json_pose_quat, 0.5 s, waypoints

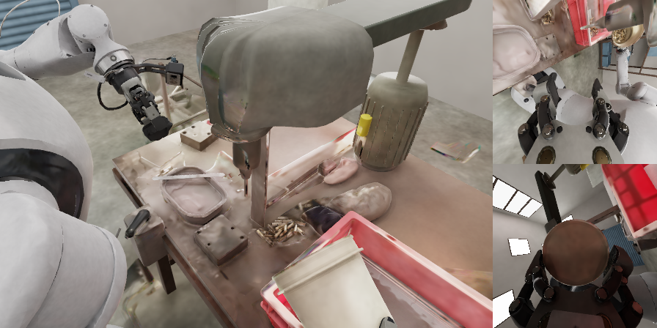R 247 -449 244, 80 59 9, -25 47 -85, 112. L 305 45 294, 4 -78 -63, -28 -61 74, 62. Camera 13 -484 687, 55 53 -64, 69 -72 0
{"right": {"position": [0.247, -0.449, 0.244], "rotation": [0.724, -0.495, 0.460, -0.140], "gripper": 0.112}, "left": {"position": [0.305, 0.045, 0.294], "rotation": [0.423, 0.895, -0.121, 0.077], "gripper": 0.062}}

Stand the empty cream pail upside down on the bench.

{"right": {"position": [0.282, -0.522, 0.245], "rotation": [0.683, -0.519, 0.438, -0.270], "gripper": 0.101}, "left": {"rotation": [0.422, 0.895, -0.121, 0.077]}}
